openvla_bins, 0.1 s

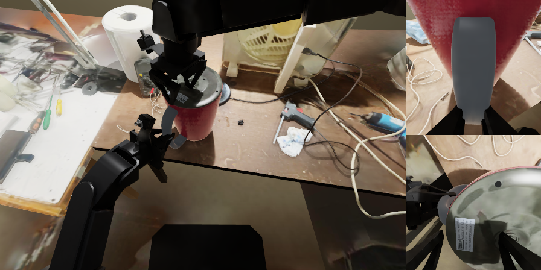R -54 -102 432, -7 61 79, 57 -63 54, 68. L -94 -2 500, 52 -45 72, 82 50 -28, 18. Base. Camera 534, 0 -51 -86

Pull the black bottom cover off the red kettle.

128 127 126 128 128 128 70 128 128 128 129 130 128 0 128 128 128
